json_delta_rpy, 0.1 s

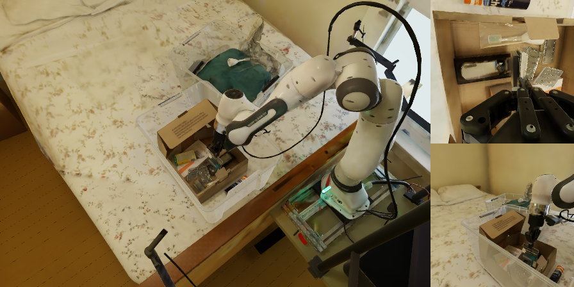R 401 383 70, -7 26 -96, -6 96 27, 3. Camera -135 754 1262, 42 -29 -86, -56 -83 0

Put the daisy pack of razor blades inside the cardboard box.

{"arm": {"grip": 0.00}}
